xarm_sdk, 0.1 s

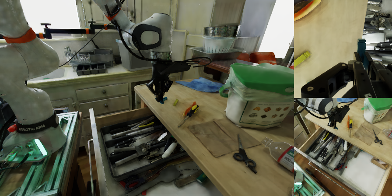R 496 23 72, 1 -4 -100, -98 -21 0, 12. Camera 272 -544 379, 25 86 -45, 96 -27 2
arm.set_servo_cartesian([495.7, 22.6, 72.4, -179.9, -2.5, -77.6])
arm.set_gripper_position(113)

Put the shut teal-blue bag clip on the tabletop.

arm.set_servo_cartesian([545.0, 43.1, 40.4, -180.0, 0.2, -79.6])
arm.set_gripper_position(0)
